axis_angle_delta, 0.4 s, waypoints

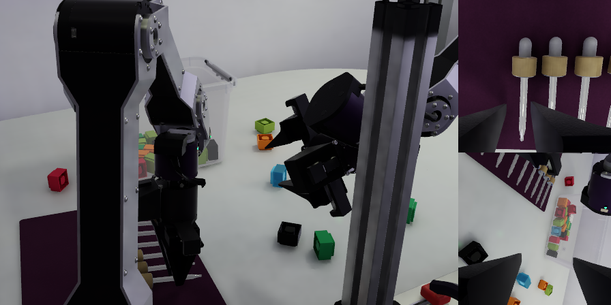R 214 -27 151, 85 22 -49, 45 20 87, 52. L 209 137 22, -14 11 -98, 98 -14 -16, 24. Camera -355 355 518, 79 -42 -46, -47 -88 0

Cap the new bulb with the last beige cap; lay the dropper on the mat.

right position: 0.0 0.0 0.0; rotation: 0.53 -0.31 0.79 0.1; gripper: 5.3
left position: 1.7 -0.6 6.2; rotation: -0.40 -0.91 0.06 0.3; gripper: 4.4
